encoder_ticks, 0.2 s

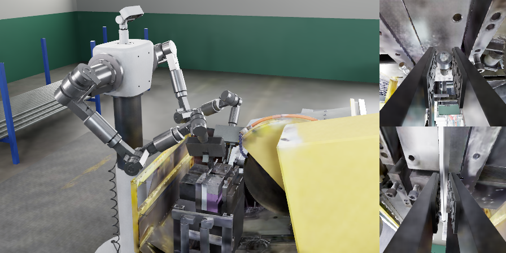R joints 133 -100 -99 -79 24 110 110, 462 -50 53, 8 43 -90, -99 -5 -11, 8. L joints -112 -104 113 -93 -31 97 -123, 499 69 39, 1 -63 -78, 100 -3 4, 14. Camera 958 -1669 868, -33 88 -34, 94 35 0
3559,914,925,1152,2318,3296,3298,8,778,865,3335,990,1694,3157,648,14

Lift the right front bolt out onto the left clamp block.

3542,886,914,1177,2293,3242,3325,0,778,894,3360,1003,1662,3122,605,0
